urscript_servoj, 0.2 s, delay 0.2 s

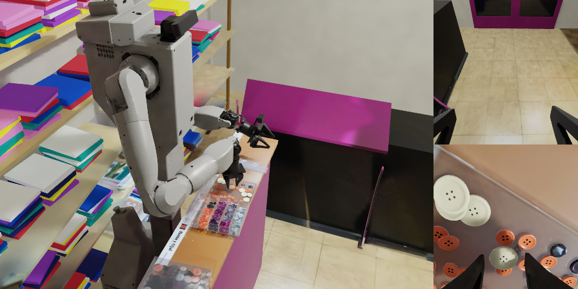R joints -32 -30 75 110 52 -38 88, 342 22 20, 1 1 -100, 82 57 1, 39. L joints -30 3 2 -126 4 27 0, 451 240 143, 93 -1 -36, 0 -100 1, 89. Camera 808 -1447 1294, -28 77 -56, 94 34 0
servoj([-0.5565, -0.5323, 1.3121, 1.9131, 0.9022, -0.6643, 1.5440]) # right
rq_move(144) # right
servoj([-0.5248, 0.0582, 0.0314, -2.2017, 0.0778, 0.4722, -0.0065]) # left
rq_move(2) # left

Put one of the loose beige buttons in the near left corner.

servoj([-0.5661, -0.5338, 1.3338, 1.8972, 0.8778, -0.6736, 1.5176]) # right
rq_move(143) # right
